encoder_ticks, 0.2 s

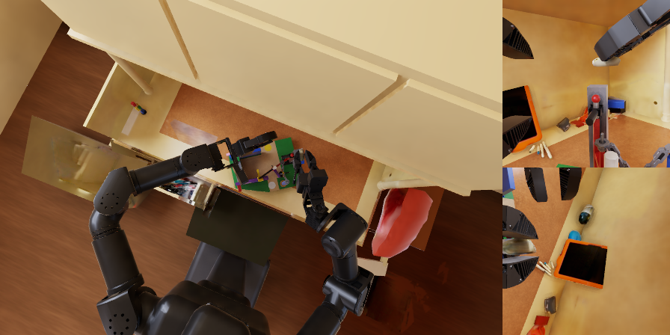R joints -57 -29 29 -104 -85 69 -39, 617 -70 262, 77 39 -50, 45 -90 0, 22. L joints -97 45 -114 -90 -2 0 13, 650 49 221, 69 -71 -15, -7 15 -99, 70. Camera 413 46 1126, 11 4 -99, 38 -93 0
1404,1723,2375,864,1086,2830,1605,22,941,2561,751,1023,2021,2049,2200,70

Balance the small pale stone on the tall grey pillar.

1393,1711,2392,874,1120,2824,1673,0,945,2559,754,1029,2032,2041,2200,70
